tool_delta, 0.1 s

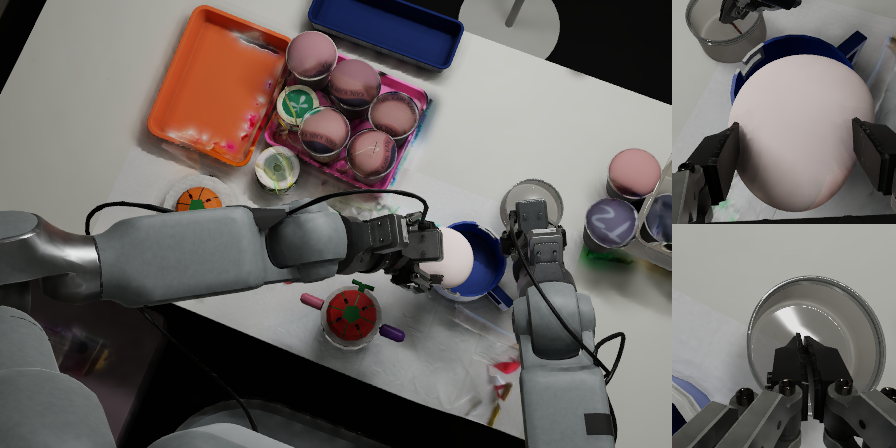R 297 1267 280, 12 78 62, 98 -20 7, 6. L 153 1210 200, 61 79 7, 8 3 -100, 63. Camera 1317, 0 98 20, 100 0 0

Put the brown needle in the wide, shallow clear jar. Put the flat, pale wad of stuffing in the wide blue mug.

R503501500500501500494 L500499500500500500460
